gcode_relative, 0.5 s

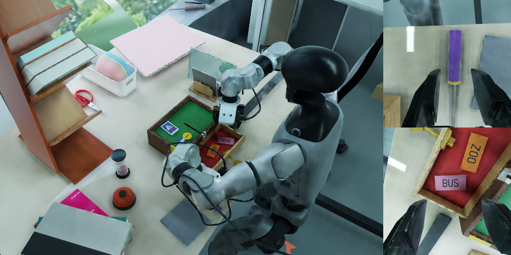R 242 -27 102, -8 15 -99, 89 45 0, 62. L 163 202 40, -42 0 -91, 1 100 0, 33. Camera -129 679 1012, 38 -52 -76, -81 -59 0

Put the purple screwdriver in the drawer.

T1 G91 G1 X0.0 Y0.0 Z0.0 A0.0 B0.0 C0.0 S63.1
T2 G91 G1 X-3.0 Y1.0 Z-22.3 A0.1 B0.0 C-0.1 S32.5
